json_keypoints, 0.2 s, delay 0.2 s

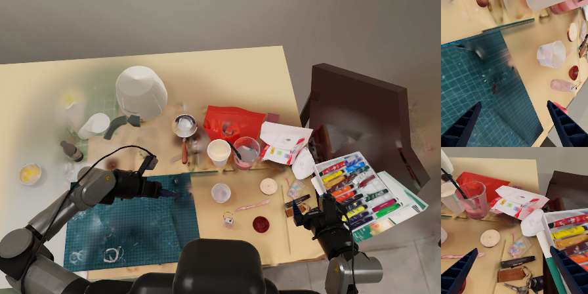R 345 -309 176, 80 23 -56, 27 -96 0, 101. L 365 170 88, 10 -64 -76, -19 -77 61, 87. Camera 66 -34 1246, 39 2 -92, 5 -100 0
{"right": {"points": [248.8, -336.8, 243.1, 328.3, -251.2, 176.6, 361.3, -367.6, 176.2]}, "left": {"points": [352.8, 245.9, 179.7, 354.9, 128.5, 120.7, 375.4, 210.8, 55.1]}}

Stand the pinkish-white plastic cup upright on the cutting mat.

{"left": {"points": [378.9, 143.3, 192.0, 341.9, 49.1, 103.5, 428.4, 126.0, 68.3]}}
